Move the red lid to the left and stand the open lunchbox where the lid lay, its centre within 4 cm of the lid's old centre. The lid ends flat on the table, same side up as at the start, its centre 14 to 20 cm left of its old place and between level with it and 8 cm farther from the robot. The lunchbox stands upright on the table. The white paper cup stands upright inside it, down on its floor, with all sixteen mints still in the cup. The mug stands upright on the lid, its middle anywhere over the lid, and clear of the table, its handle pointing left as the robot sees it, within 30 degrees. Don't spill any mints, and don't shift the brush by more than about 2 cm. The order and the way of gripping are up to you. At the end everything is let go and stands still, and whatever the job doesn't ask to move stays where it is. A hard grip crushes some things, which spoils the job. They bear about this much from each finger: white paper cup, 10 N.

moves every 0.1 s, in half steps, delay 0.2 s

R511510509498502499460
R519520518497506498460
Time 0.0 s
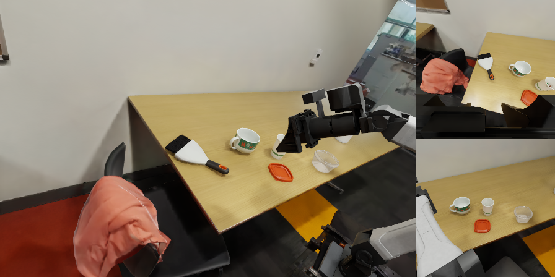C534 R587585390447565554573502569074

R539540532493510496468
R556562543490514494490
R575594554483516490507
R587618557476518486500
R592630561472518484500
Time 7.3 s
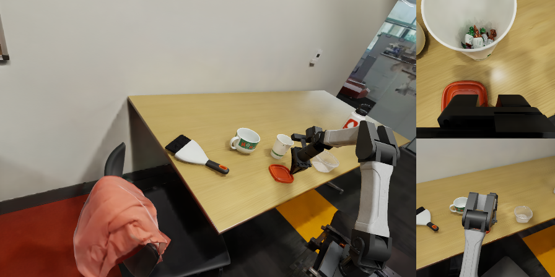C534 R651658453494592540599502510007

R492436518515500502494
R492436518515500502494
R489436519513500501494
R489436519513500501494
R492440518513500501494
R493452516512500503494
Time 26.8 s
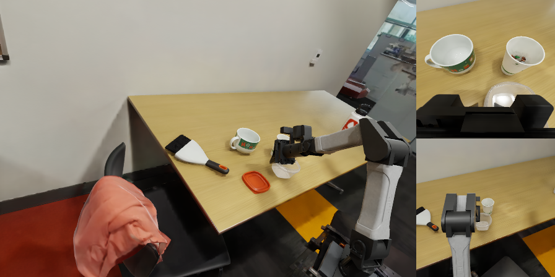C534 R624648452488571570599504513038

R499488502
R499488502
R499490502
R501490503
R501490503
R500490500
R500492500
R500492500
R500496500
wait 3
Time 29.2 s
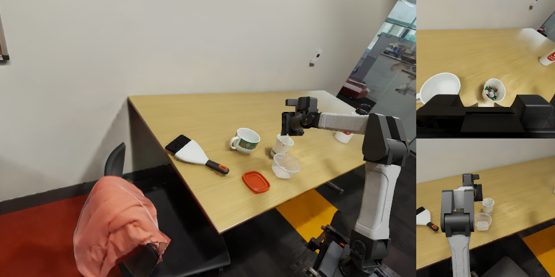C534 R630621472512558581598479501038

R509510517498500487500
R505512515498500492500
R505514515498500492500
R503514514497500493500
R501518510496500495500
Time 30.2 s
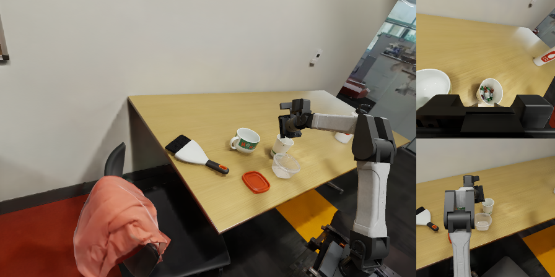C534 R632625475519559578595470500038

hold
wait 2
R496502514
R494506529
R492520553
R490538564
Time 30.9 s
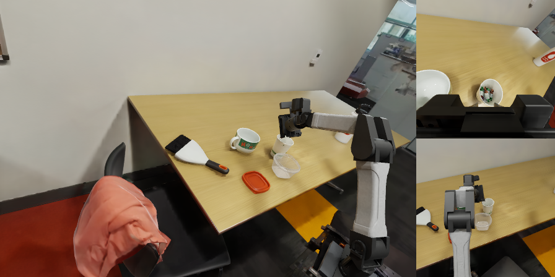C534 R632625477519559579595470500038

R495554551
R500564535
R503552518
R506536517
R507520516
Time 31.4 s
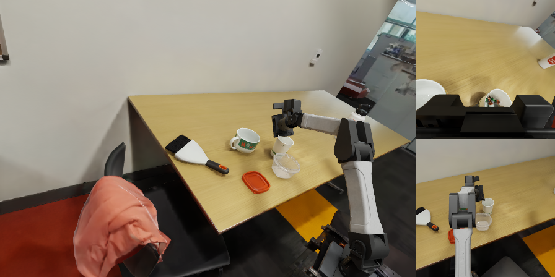C534 R630633486519560578595470500038

R506512517
R506508513
R507508509
R506506506
R505504508
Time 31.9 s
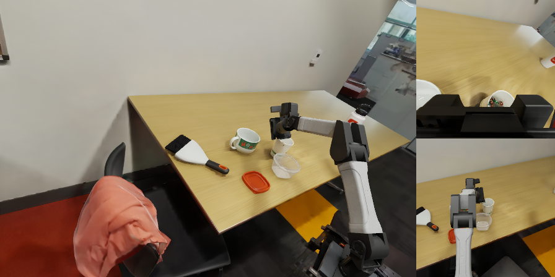C534 R630637488519560578595469500038

R506506506
R504506505
R503506502
R500506500
R498508499
R497506498
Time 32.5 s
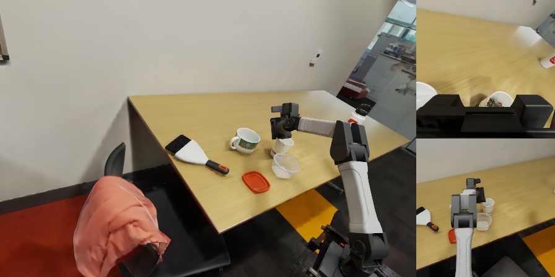C534 R631637489520559579595469499038

R498504499
hold
hold
hold
R501502498500500500469
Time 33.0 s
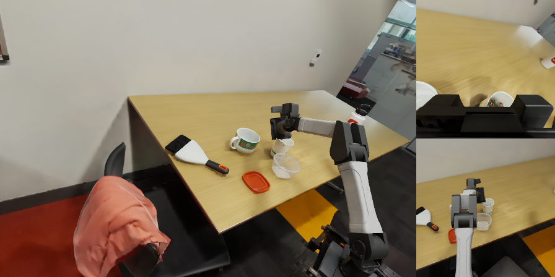C534 R631638489519559579595470500038

R499502497500500500469
R499504497498500499483
R500504496
R502504497
R502502497
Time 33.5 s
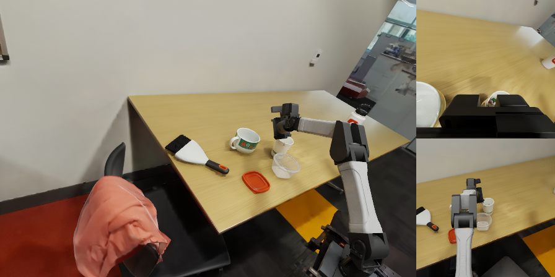C534 R631638489518559579596471500005

R501492498501500498500
R500480500503500499500
R500474500
R502466501504500500500
R500448500507500500500
R501430498511500502500
R501398498515500502500
R502366497520500502500
R501338498523500504500
R500322500527500505500
R498328485524498507500
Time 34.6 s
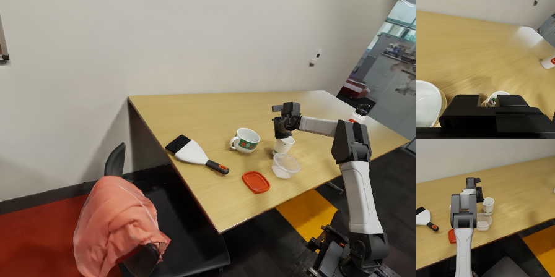C534 R631634488518558579596471500005

R496344467518498506500
R492382435506496506500
R487412413501496505500
R484438398499496506500
R479450394499496506500
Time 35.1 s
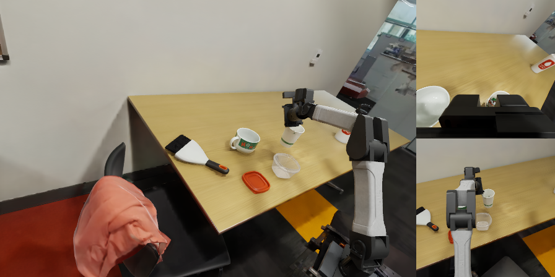C534 R632615482517555582596472499005

R472454395499496509500
R469450400501496510500
R475448417504498509500
R480450432507498509500
R485454459508500507500
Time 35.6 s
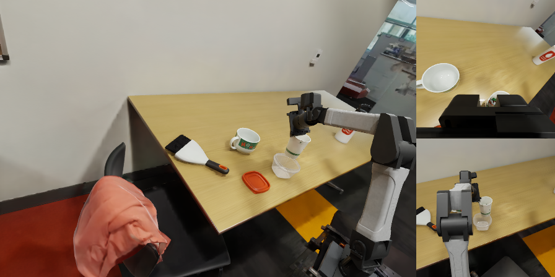C534 R631614462515562577596472504005

R487458476508500507500
R488458488509500505500
R488458488509500505500
R490458489510500506500
R489458491510500506500
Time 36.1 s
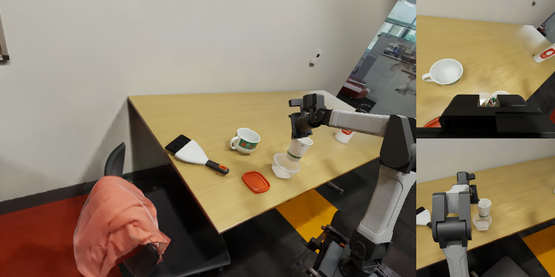C534 R630613456514563576596473505005

R490460494509500505500
R492472498507500504500
R497488498
hold
hold
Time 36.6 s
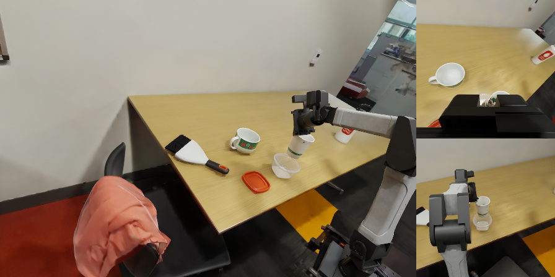C534 R629608455512560579597476504005

hold
R500504500
hold
R500520500
R500536500
R500564500
R500582500
R500600500
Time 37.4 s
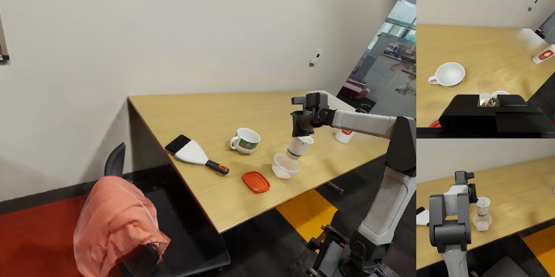C534 R629610455512559580597476503005

R499616497492500498500
R499620497489500496500
R501616494487500495500
R502592497490500497500
R501570498492500498500
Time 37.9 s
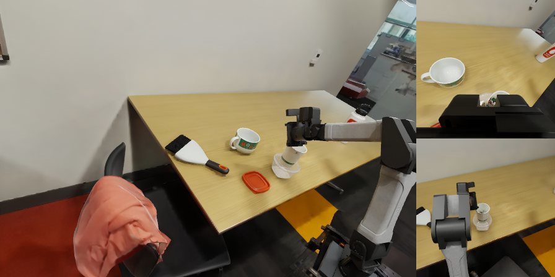C534 R628624455511557581597477503005

R503558499492500498500
R503556499494500499500
R501552498492500498500
R503548495492500498500
R502542497492500498500
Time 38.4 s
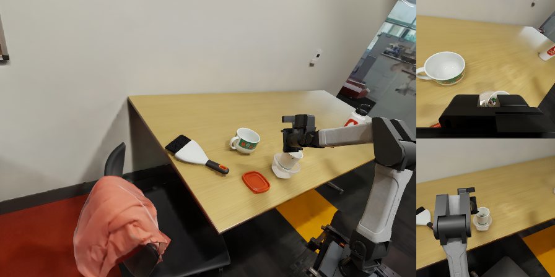C534 R628631455511558581597477503005

R502538497492500498500
R501536498492500498500
R503536499492500498500
R503530499
R501514503
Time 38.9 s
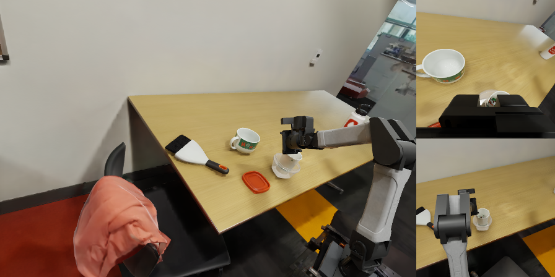C534 R628634454512559580597476503005

R500500504
R500500504
R500500504
hold
R500500504
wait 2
R502500501500500500522
R502498501500500500522
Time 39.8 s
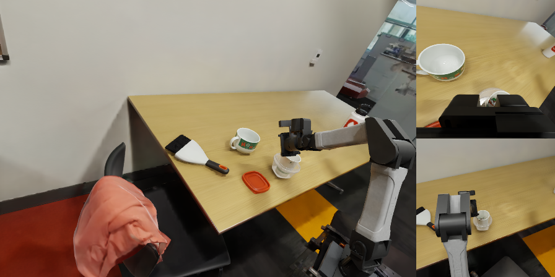C534 R628637454512561579597476504005

R502496501502500501512
R501492503
R499492502
R499492502
R499492502
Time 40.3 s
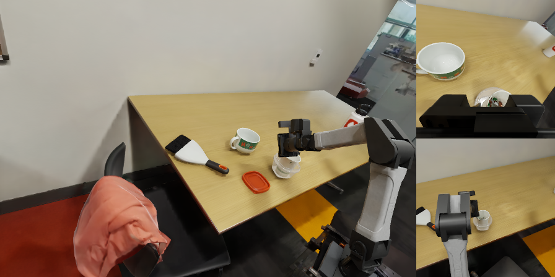C534 R628637454512561578597476504027

R499492502
R499492502
R499494502
R500494500
R498494499
R500496500
R500496500
R501496498
R501496498
R501496498
R501496498
R501496498
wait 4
R499504497
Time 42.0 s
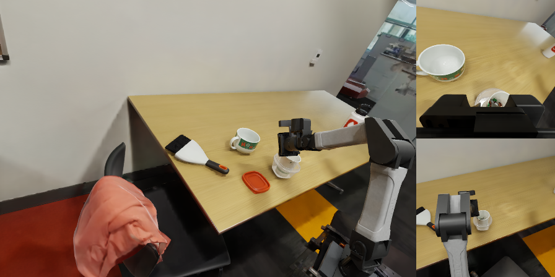C534 R628636455512560579597476504027

R499504497
R497478498
R494452499503500499500
R485416505503500507500
R475386515506498513500
R443408561508494533500
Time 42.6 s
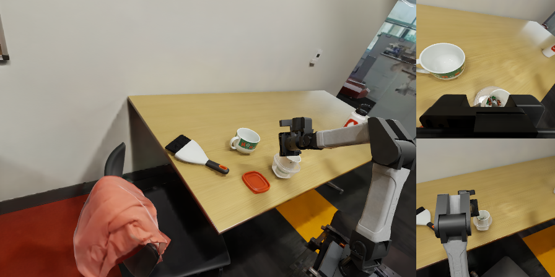C534 R629634453512562577597475505027

R415442603508490549500
R409500611502488552500
R416566594488486548500
R442602563478488538500
R458592547480492530500
